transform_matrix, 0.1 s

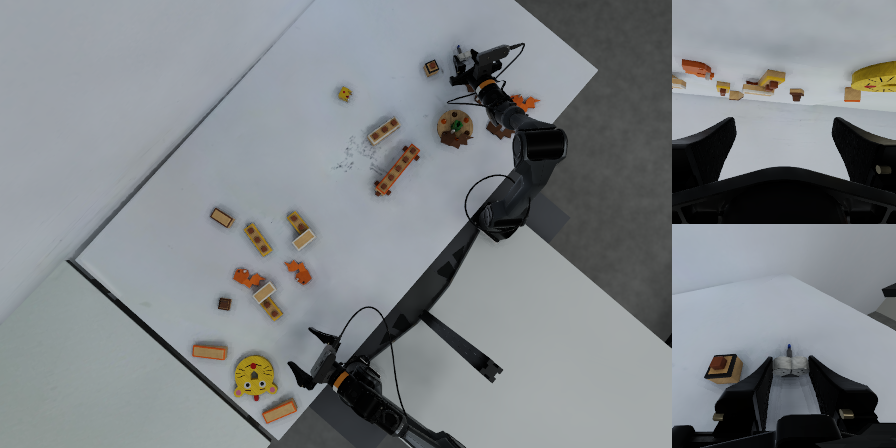R 364 -579 37, 76 -42 -49, -48 -88 -1, 45. L 170 319 91, 88 12 -46, -18 98 -7, 100. Camera 284 52 1340, 3 -3 -100, -75 -66 0
right matrix: 0.430 -0.482 0.763 0.364 -0.243 -0.876 -0.416 -0.579 0.870 -0.006 -0.494 0.037; gripper: 0.045
left matrix: -0.438 -0.176 0.882 0.170 -0.146 0.982 0.123 0.319 -0.887 -0.075 -0.455 0.091; gripper: 0.100

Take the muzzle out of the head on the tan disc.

right matrix: 0.432 -0.483 0.762 0.363 -0.233 -0.876 -0.423 -0.579 0.871 0.005 -0.491 0.031; gripper: 0.000
left matrix: -0.437 -0.175 0.882 0.170 -0.147 0.982 0.122 0.319 -0.887 -0.076 -0.455 0.091
